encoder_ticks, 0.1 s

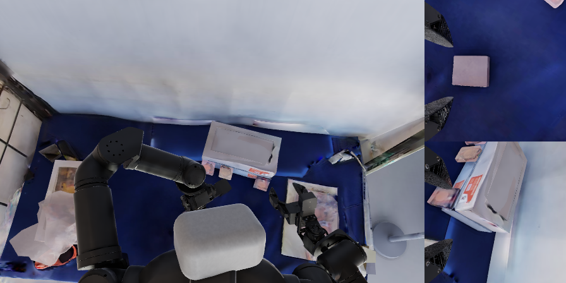R joints 51 -48 -14 -145 -48 27 -17, 347 -251 150, 79 22 -57, 26 -97 -1, 78. L joints 85 161 54 -108 143 47 51, 235 90 60, -9 15 -98, -83 -56 0, 77. Camera 66 7 1240, 38 1 -93, 5 -100 1
2625,1501,1889,399,1503,2354,1858,78,3020,3880,2658,816,3677,2584,2628,77

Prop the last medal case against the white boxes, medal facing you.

2625,1501,1889,399,1503,2354,1858,78,3055,3889,2648,846,3619,2588,2600,78
